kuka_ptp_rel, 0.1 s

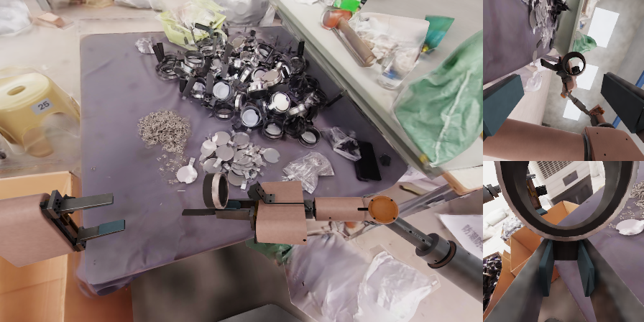R joints 119 -82 -131 -69 86 38 -41, 457 55 143, 33 89 -32, 79 -44 -43, 19. L joints -108 -78 88 -61 -96 94 -4, 488 260 156, 5 -100 -7, 25 -5 97, 76. Camera 307 117 575, 49 -25 -83, -27 -96 13

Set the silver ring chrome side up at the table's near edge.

R: PTP_REL {A1 0.37, A2 0.07, A3 0.15, A4 -3.85, A5 -11.59, A6 3.47, A7 14.43}
R: GRIP(0.0)
L: PTP_REL {A1 -0.09, A2 0.08, A3 -0.04, A4 0.16, A5 -0.10, A6 0.18, A7 0.09}
L: GRIP(76.0)
